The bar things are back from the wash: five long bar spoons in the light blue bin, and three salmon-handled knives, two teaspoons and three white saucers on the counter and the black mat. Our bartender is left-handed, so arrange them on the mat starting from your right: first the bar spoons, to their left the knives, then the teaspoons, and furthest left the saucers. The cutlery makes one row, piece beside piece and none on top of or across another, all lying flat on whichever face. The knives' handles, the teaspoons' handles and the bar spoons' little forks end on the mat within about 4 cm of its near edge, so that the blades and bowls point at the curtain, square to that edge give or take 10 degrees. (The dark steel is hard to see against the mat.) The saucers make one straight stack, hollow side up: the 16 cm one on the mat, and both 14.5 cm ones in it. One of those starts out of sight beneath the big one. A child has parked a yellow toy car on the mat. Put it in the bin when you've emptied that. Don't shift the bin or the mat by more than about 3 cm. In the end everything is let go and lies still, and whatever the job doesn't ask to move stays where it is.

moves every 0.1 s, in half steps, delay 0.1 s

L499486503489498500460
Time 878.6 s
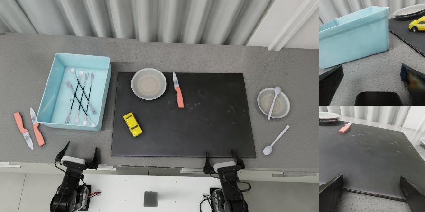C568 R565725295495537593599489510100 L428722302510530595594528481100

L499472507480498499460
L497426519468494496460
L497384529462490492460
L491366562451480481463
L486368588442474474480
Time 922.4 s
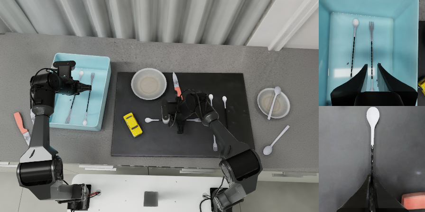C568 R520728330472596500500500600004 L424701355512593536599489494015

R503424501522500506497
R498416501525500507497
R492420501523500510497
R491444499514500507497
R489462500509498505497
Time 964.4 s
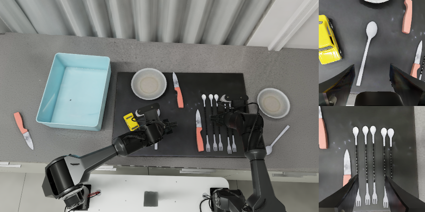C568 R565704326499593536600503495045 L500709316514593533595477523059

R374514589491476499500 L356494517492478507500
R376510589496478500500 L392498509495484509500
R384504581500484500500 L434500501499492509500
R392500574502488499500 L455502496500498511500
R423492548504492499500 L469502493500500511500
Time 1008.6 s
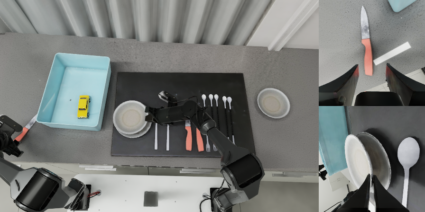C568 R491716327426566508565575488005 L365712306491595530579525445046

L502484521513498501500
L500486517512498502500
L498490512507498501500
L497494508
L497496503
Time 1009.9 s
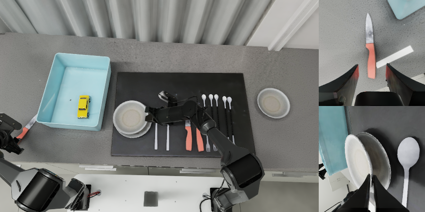C568 R491716327426566508565575488005 L365711309491594534581527448046

R495524493496498501496 L460586503472484479500
R496520495 L468588502472486479500
R498522494 L480578499475492482500
R500520496 L495556498483498485500
R501518497 L500540496487500490500
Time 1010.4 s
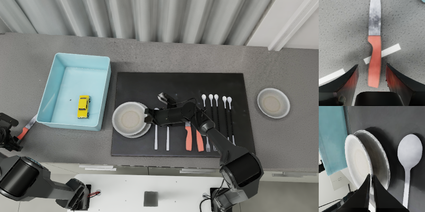C568 R490718326424565508564576488005 L359727310501598520588508452046

R503518497496500495514 L504526494491502493500
R503518497496500495508 L506520493491502495500
R503516497 L508516493491502495500
R502514495 L508514493491502495500
R511500496 L508514493491504495460
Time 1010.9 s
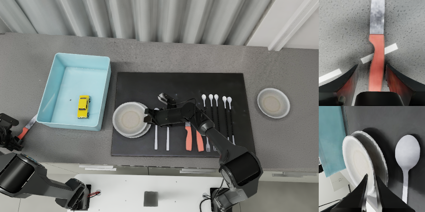C568 R490719327425565508564576487013 L358728310503598519588506453046

R523486497 L510516492492504497460
R538470498501498497500 L510514492492504497469
R549454499504498499500 L509512490492504497476
R570454502513498490500 L509512490492502497476
R585464507520498481500 L508512493494502496476
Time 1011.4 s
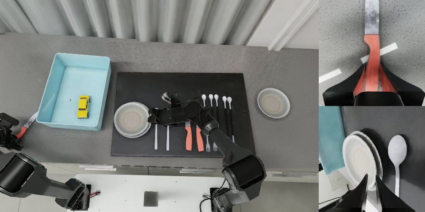C568 R497715326427567508566574488013 L358729310503598517588506452025

R619480512531498464500 L506500493498500501490
R651496517537496448500 L506486493501500504490
R673506518539496437512 L506456493509500511490
R683508521540496428512 L507426495515500520490
R688510523536494423507 L503420497515500522490
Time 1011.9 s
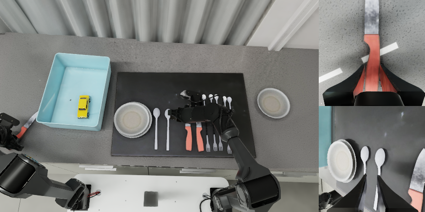C568 R525712329451584524587549507023 L359725310499598520587510452025

R692508526532496420500 L502430499514498518490
R694510527523494417500 L502456499509498511490
R696508527518496415500 L500470500505500507490
R699506528510494412500 L499480498504500505490
R700502530505494410500 L499482498
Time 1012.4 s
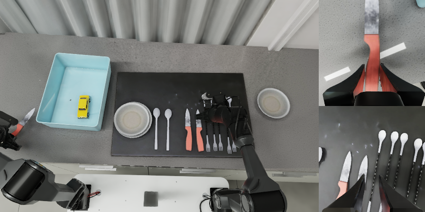C568 R561714332497593535599497516024 L359719310493597523586518452024

R701500529496492409500 L499480498
R702500531489490409500 L499480498
R692498533483488416500 L500484500
R679492531481488421500 L498490501
R638488531486488439500 L498494501
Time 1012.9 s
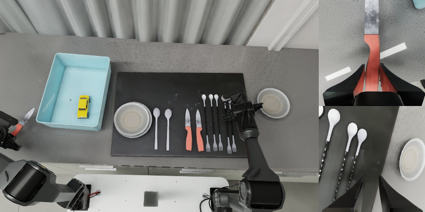C568 R597716334543586527584451524024 L359717310492597524586519453024

R604486527489490452500 L498496501
R565484521495490467500
R544482517499492477500
R532482515501492482500
R528484515500494485500
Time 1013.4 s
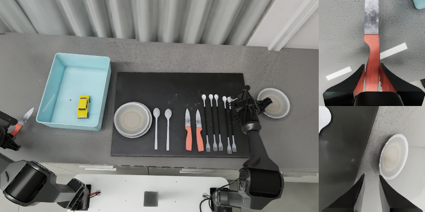C568 R607716336553581524576441529024 L359717310491597525586520453024

R528484515500494485500
R527484513500494485500
R523486510501496487500
R516488508502496488500
R510492504501498493500
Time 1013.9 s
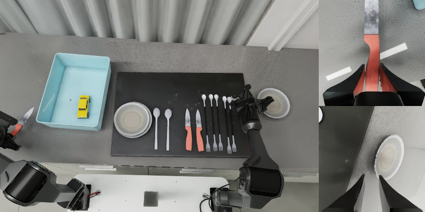C568 R609715337556579526572438531024 L359717310491596525586520453024

R505496502
hold
hold
hold
R508510503 L498484501503500503490
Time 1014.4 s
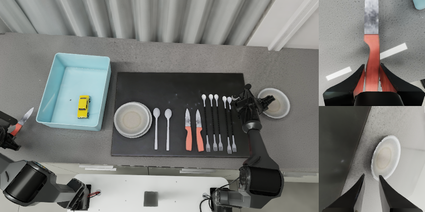C568 R610715338558577526571436531024 L359717310491596525586520453024

R514520507 L498466501507500508490
R529538512 L503422501516498519490
R539554512497500499500 L507386501524498527490
R540554508 L548378502529490523490
R531546503495502498500 L585388502530482516490
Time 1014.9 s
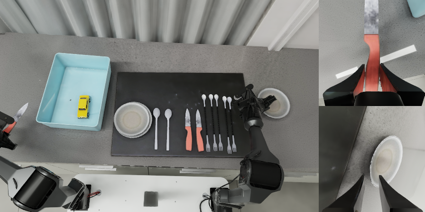C568 R615720340558577526570436531024 L360703310480592534583534456024

R523532497 L626436503528478500490
R517524495 L653484505522478485490
R511518491497502499500 L661516504518484475490
R509514490 L659526503515490472490
R504510490 L657528504511500470490
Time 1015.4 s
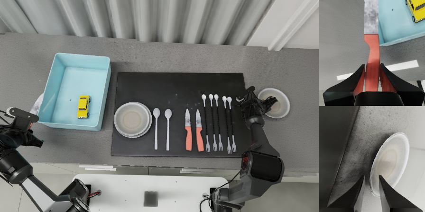C568 R620726341560576525570435531024 L390691309478585547588539472024

R503506490 L656528506509508468490
R498504490 L656528508502518467490
R498504490 L656528508497524465490
R498504490496502501476 L657528510485526467490
R498504490496502501476 L660528511477524470490
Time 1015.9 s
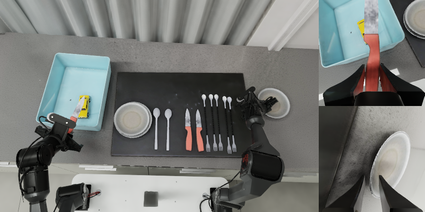C568 R621727341560576525569435531018 L426694307505585552590519460024

R499502492498502501489 L662526512471518477490
R496506491496502501493 L665526518467512483490
R497506493496502501493 L668526521468502489490
R497506493498500501493 L672526519471494492490
R496496500502500495493 L673528518477484496490
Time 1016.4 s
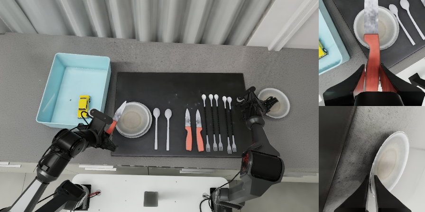C568 R621726341560576525569435531008 L460697306525592530585494448024

R491486506506500489493 L673528518480476497490
R491456510514500481493 L675526518485468495490
R490426513519498473493 L675526518488464492490
R492416512519498473494 L676526515493458488490
R497414510516498476500 L676524513496454484490
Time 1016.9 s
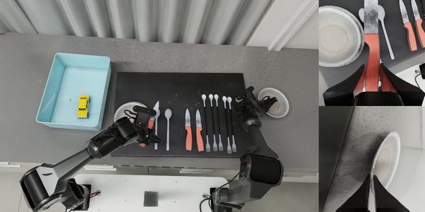C568 R619722341566569529563428528005 L496702307524595518593483466024

R503428507512500482500 L658536512497454486490
R507446506509500485500 L639548513497458488490
R506456509509500490496 L586572511500472500490
R506460510507500491496 L542586509500486511490
R506462510507498491496 L514578507502496514490
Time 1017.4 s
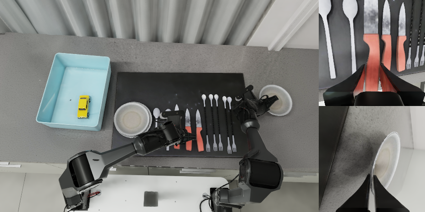C568 R619717341570565531559424526005 L523715307522596517597478495024

R506462510507498491496 L501564508503502514490
R504466509508498493496 L498546505504504511490
R503476507505500496496 L495534504506504510490
R501488504 L495524504507504508490
R501496502 L493522503507504508490
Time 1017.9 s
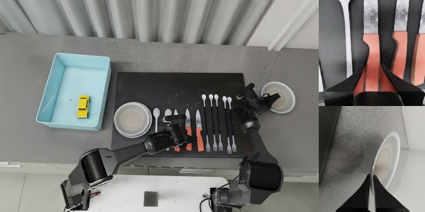C568 R620713342572561533556421524005 L524726307515598514599486497024

L493520503507504508490
L493518503506504509490
L493518503505504507514
L493518503505502507512
L493518503505502507509
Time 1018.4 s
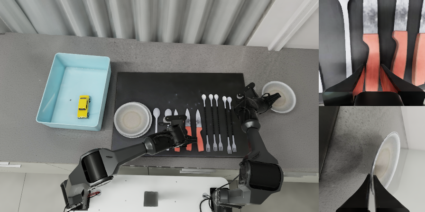C568 R620712342572561533556421524005 L525726307516598515599484496035

L486518503506502510500
L486518503504502511500
L486516503504500509500
L489508504501500504500
L489498504
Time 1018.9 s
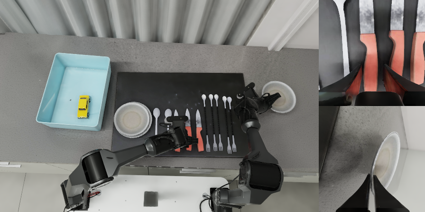C568 R620712342572561533556421524005 L525726306515597517599485494035

L491482504503500497500
L493466505503498492500
L497424508508498482500
L500382511512498471500
L473374513513504473500
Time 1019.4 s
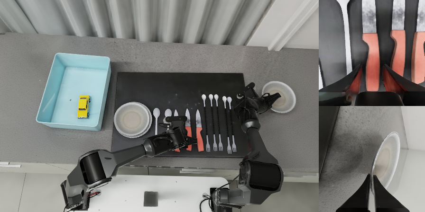C568 R620712342572561533556421524005 L523723306517597518599484495035

L445384514513512480500
L397410511512522493500
L364428510511528500500
L344434509513528501525
L340438509516526498525
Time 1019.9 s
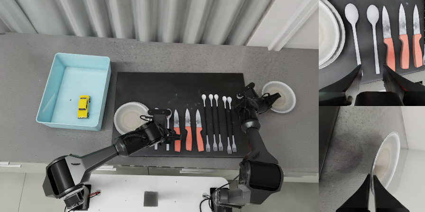C568 R620712342572561533556421524005 L500708309520596521597484481047

L341440508520520496512
L343446507521516494500
L344448509526508494500
L345450511528502495500
L346452513532492500500
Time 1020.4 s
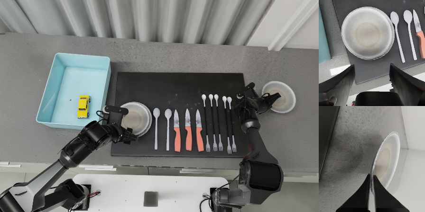C568 R620712342572561533556421524005 L463700309521593531595488473059

L344454515534486504500
L356458517532478509500
L365460518530476511500
L404466519523480510500
L437470521518486508500
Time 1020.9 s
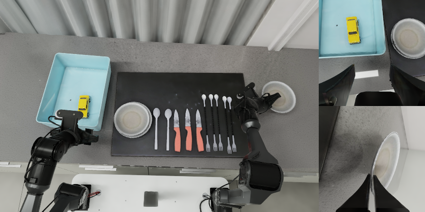C568 R620712342572561533556421524005 L430694309506587549599500488059

L474476521512494502500
L494480522510498498500
L505482524509502496500
L508480525511502496500
L508482525511502496500
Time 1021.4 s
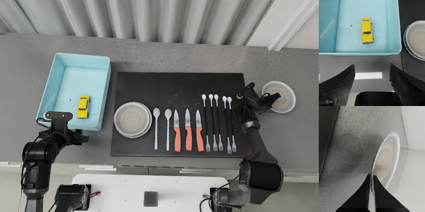C568 R620712342572561533556421524005 L426693309502587550600503491059

L508482525511502496500
L507482523509502496500
L505484517507500497500
L503488512
L501496508
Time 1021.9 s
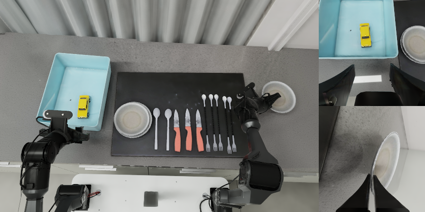C568 R620712342572561533556421524005 L427691311504584554600501490059

L500500504
hold
hold
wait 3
R484500498500494500496
R467498494498490501496
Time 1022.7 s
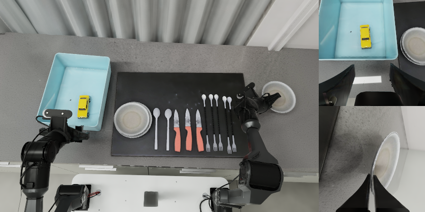C568 R619712343572561533556421524005 L427691312505584554600501490059

R425498485496476501496
R390496478494464502496
R359496471494450502496
R343496469494442502496
R336498469496438501496
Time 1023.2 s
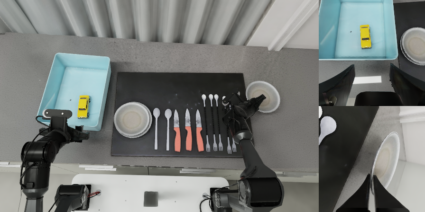C568 R597710339561562549548422540005 L427691312504584554600501490059

R331500471497434503496
R329502472497432503496
R328504470497432503496
R330506469494432502496
R328508470494432502496
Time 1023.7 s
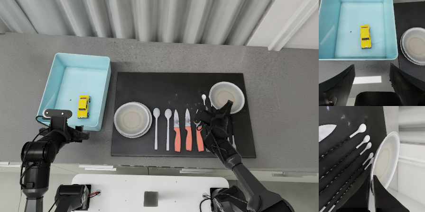C568 R566707333535563569529422556005 L427691312504584554600501490059

R326508469494434500496
R324508470494436500496
R322504470494440500496
R320504471493442499496
R318506470493444499496
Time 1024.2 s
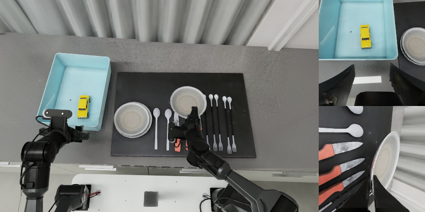C568 R532706326503565576502424565005 L427691312504584554600501490059

R317506468494446500496
R319506467494452502496
R319504467494454502496
R346518471497464503496
R376532477498470505496
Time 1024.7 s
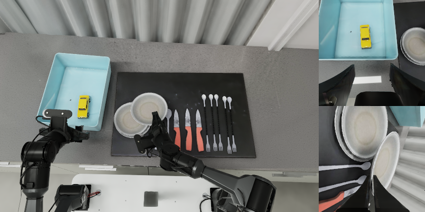C568 R497706321481568571479427565005 L427691312504584554600501490059

R422542484499482507496
R454540493499488507496
R473522498500492506496
R484512498500494506496
R488506496500496504496
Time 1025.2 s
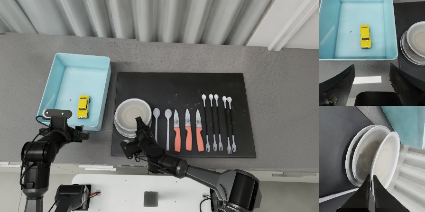C568 R485713319475568569473427563005 L427691312505584554600501490059

R490506496498496505496
R490506496498496505496
R490504496498496505496
R491504495
R495502498
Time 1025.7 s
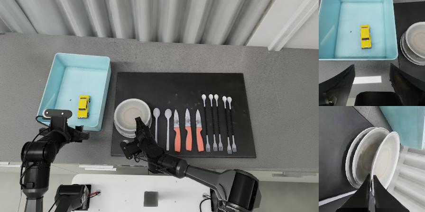C568 R484713318473568568473427563005 L427691312505584554600501490059

hold
hold
hold
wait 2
R501508497
R501516497499500498496
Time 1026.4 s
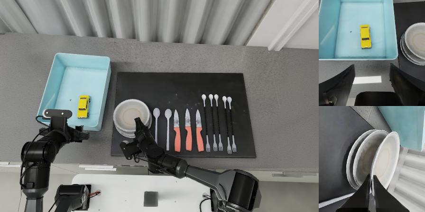C568 R484714318472568568474427563005 L427691312505584554600501490059

R501520497
R501520497
R501516497502498499496
R501514497
R501510497
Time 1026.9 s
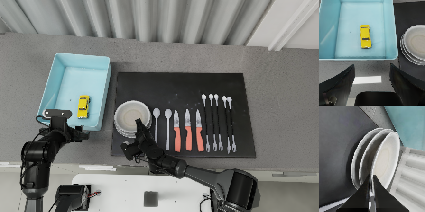C568 R484717318472568568473427562005 L427691312505584554600501490059

R501508497
R501508497499500498514
R501508497499500496510
R501508497499500496506
R503508497
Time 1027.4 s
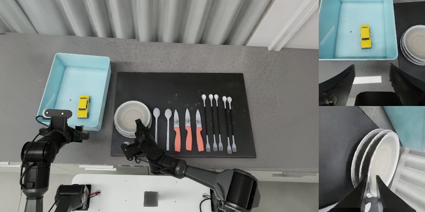C568 R484717318471567568473426562014 L427691312505584554600501490059

R506494489
R511482480
R520466470498504501500
R529452465497506503500
R563456470489520509500
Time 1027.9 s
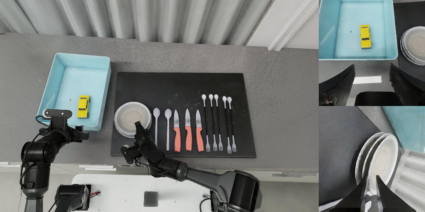C568 R485713314471568567473426562014 L427691312505584554600501490059

R594468477480532515500
R636480484468550523500
R662486491460564529500
R677488489457578539540
R678492486455584544540
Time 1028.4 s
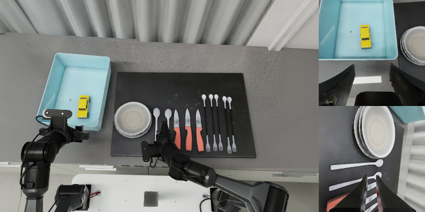C568 R511705310480576562510438578028 L427691312505584554600501490059

R675496485457592550531
R669498486461596552513
R660498485467604557500
R652498486471608557500
R637498488478608557500
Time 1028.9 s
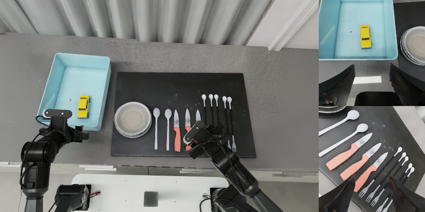C568 R546701307492583555573467560059 L427691312505584554600501490059

R626498490484606556500
R587500497488584546500
R556500505493560535500
R522500513496532523500
R502500516500514515500
